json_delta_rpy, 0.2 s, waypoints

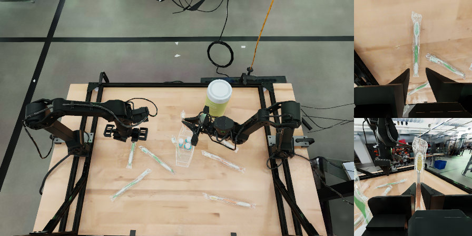R 106 -22 131, 36 92 -13, 93 -37 -3, 7. L 24 227 88, -17 2 -98, -10 -100 0, 32. Camera -294 -10 1035, 42 2 -91, 2 -100 -2

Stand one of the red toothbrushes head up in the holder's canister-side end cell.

{"right": {"position": {"x": 0.5, "y": 0.0, "z": -0.6}, "rotation": {"roll": 0.6, "pitch": 0.0, "yaw": 0.0}, "grip": 0.37}, "left": {"position": {"x": 0.1, "y": -0.2, "z": 0.0}, "grip": 0.41}}
